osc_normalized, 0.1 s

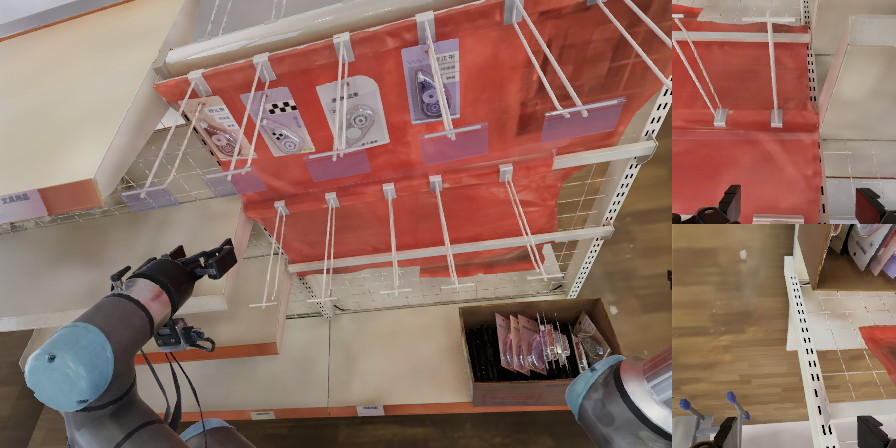R 440 -551 549, 74 8 -66, -4 100 7, 88. L 369 363 983, 84 0 -54, 1 100 0, 87. Camera -1 -4 1478, 59 21 -78, 1 -97 -26

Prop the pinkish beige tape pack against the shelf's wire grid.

[0.052, 0.060, -0.099, 0.011, 0.042, 0.000, -1.00, 0.000, 0.000, 0.000, 0.000, 0.000, 0.000, -1.00]
